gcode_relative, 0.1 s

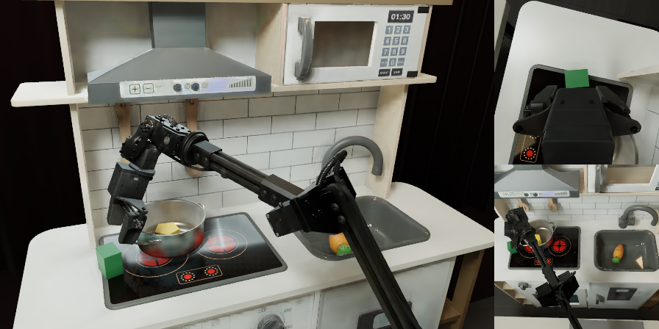R 380 263 77, -2 40 -92, 99 15 5, 47. Camera -182 318 407, 84 -39 -39, -41 -91 2

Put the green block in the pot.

G91 G1 X0.0 Y0.0 Z-2.4 A-0.5 B1.0 C1.5 S47.1
